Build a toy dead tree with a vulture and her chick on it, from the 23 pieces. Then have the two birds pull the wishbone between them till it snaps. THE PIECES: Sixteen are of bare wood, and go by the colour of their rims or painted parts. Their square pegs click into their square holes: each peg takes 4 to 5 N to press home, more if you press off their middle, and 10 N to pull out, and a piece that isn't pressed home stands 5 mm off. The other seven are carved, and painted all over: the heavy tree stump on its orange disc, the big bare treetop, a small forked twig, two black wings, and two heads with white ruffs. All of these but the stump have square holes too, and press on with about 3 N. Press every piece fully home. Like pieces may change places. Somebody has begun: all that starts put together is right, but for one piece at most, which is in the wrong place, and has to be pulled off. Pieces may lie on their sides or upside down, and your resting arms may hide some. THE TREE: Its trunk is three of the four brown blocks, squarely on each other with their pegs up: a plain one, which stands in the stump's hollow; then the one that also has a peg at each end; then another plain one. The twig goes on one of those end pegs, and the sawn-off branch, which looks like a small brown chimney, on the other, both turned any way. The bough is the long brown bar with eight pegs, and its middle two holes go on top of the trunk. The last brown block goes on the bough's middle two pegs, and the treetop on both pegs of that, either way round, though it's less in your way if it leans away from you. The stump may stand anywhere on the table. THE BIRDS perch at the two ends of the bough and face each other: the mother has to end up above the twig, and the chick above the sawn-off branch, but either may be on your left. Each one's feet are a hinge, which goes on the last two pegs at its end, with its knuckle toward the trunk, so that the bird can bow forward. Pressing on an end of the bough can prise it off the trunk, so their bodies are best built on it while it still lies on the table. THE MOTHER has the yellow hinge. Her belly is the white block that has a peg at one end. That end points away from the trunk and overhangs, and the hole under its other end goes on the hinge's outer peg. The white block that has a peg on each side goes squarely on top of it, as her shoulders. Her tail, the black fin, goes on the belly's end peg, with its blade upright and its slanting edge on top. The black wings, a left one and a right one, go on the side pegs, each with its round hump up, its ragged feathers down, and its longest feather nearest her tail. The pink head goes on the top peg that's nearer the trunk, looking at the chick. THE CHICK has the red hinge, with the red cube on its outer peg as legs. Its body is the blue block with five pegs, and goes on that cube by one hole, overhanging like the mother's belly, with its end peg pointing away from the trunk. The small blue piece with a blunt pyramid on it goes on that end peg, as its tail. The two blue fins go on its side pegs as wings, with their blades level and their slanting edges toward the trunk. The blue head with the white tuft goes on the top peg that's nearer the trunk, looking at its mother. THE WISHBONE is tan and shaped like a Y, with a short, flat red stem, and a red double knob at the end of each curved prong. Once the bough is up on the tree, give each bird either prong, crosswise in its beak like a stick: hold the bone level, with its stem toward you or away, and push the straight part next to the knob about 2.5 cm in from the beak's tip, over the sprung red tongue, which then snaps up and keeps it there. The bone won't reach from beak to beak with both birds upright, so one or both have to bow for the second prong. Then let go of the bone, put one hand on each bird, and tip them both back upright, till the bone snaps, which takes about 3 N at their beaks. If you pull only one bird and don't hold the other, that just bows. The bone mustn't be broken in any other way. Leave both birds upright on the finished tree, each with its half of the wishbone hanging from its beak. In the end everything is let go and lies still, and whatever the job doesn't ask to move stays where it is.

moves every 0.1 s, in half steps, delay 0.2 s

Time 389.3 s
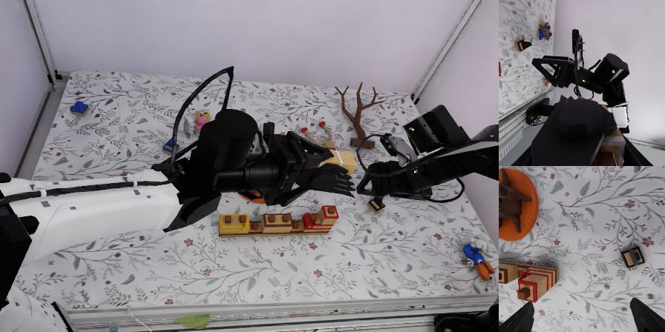C551 R588648361476593527596520518095 L543608342595514528511401513064

R570558517472454459500
R560546501475464467500
R554542495477466472500
R550538490477470477500
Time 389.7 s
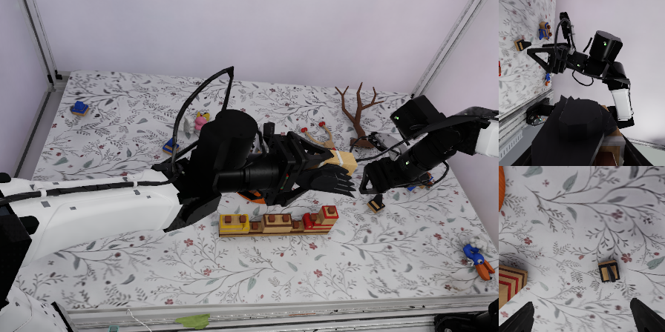C551 R594655368488598516594506534095 L543608342595514528511401513064

R547536494477474479500
R546536492477480479500
R539536484479484482500
R535532479481488483500
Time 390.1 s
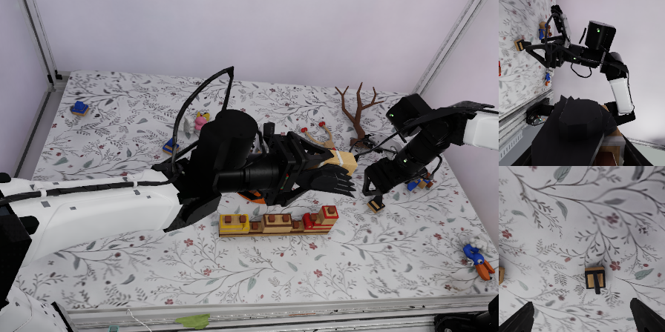C551 R597658371492599510589502546095 L543608342595514528511401513064

R534532477484492485500
R532534478484494487500
R533536479484494487500
R534536477483496487500
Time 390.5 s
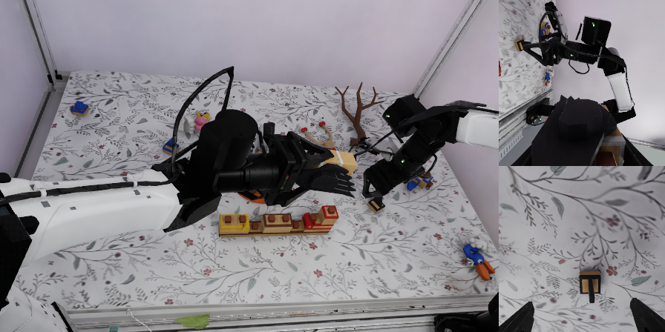C551 R598661372494600508586501551095 L543608342595514528511401512064

R532532476483498487500
R530526476485500488500
R527522475485500488500
R527522475488500490500
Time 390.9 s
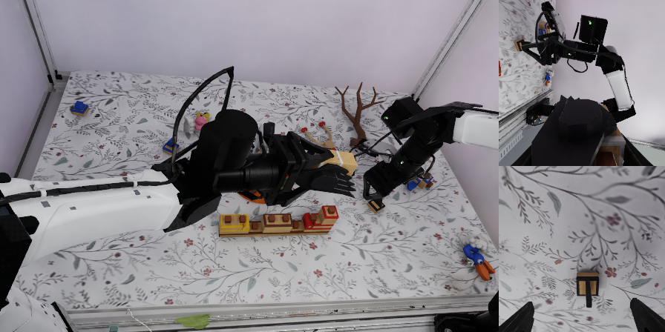C551 R599663372495600506585501553095 L543608342595514528511401512064

R527522475488500490500
R525520476488500490500
R521518477488500491500
R516516479489500493500
R511508483492500496500
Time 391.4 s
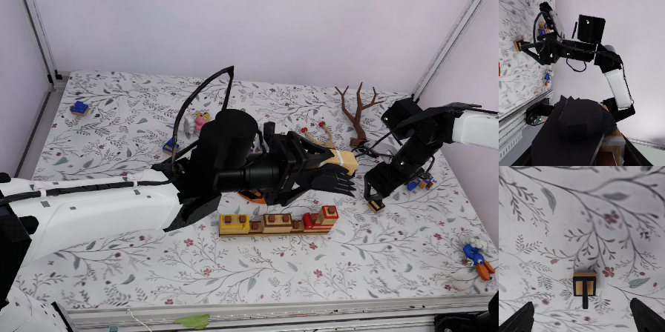C551 R601664372497600505585500553095 L543608342595514528510401512064

R505502490
R501500496
hold
R498496501
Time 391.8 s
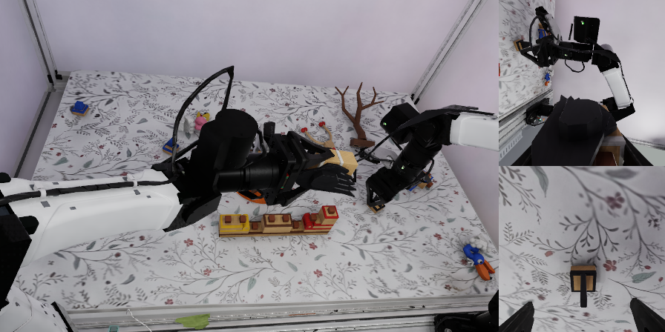C551 R603666370500600500585500553095 L543608342595514528510401512064

R499496503
R498496501
R498496501
R498498501
R499498503
R498498501
hold
R499512503503500501460
R499524504503500501460
R498526505503500501473
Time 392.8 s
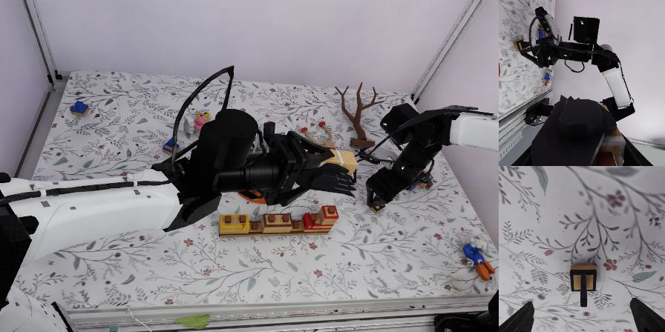C551 R603666369500600500585500553088 L543608342595514528510401512064

R495526510
R494526513
R495530510
R495532510
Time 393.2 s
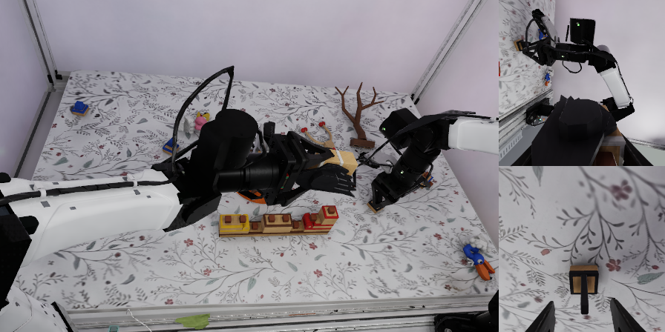C551 R603669368500600500585500553054 L543608342595514528511401512064

R495530510
R495530510
R496528508
R496526508
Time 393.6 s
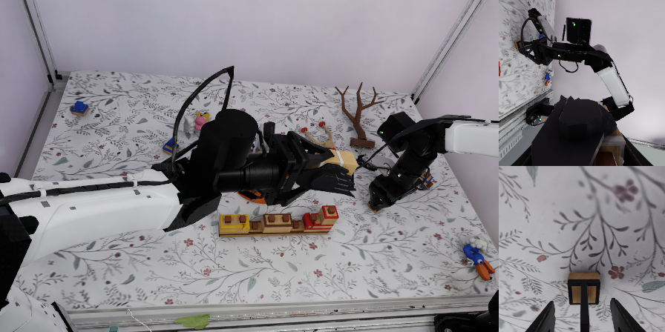C551 R603672369500600500585500553054 L543608342595514528511401512064

R496522508
R496516508
R496514508
R498512505
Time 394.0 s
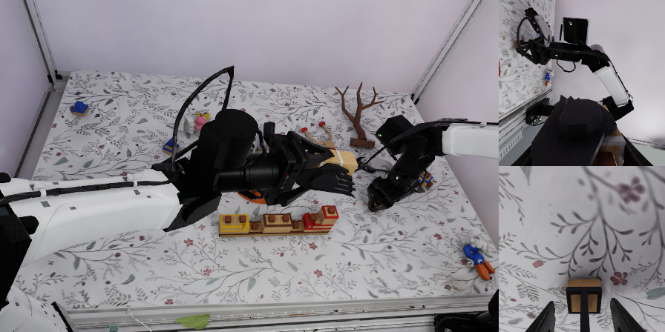C551 R603674369500600500585500553054 L543608342595514528511401512064

R498512505
R498510505
R499506503
hold
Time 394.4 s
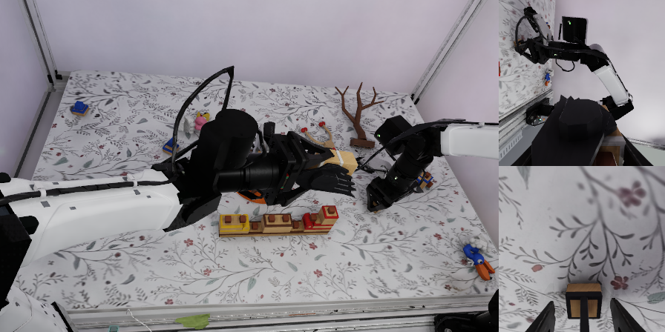C551 R603675369500600501585500553054 L543608342595514528511401512064

hold
hold
R500498500500500500464
R500500500500500500464
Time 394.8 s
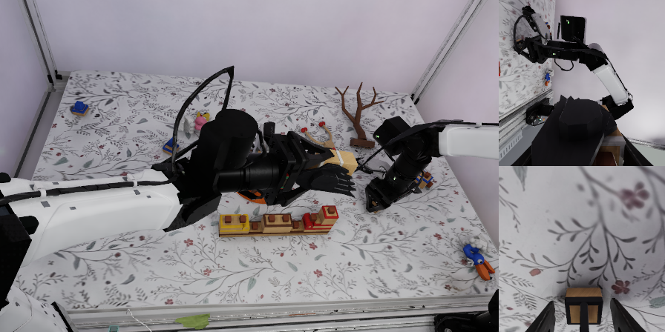C551 R603675369500600501585500553054 L543608342595514528511401512064

R500498500500500500477
R500498500500500500489
R500500500500500500489
R500498500500500500489
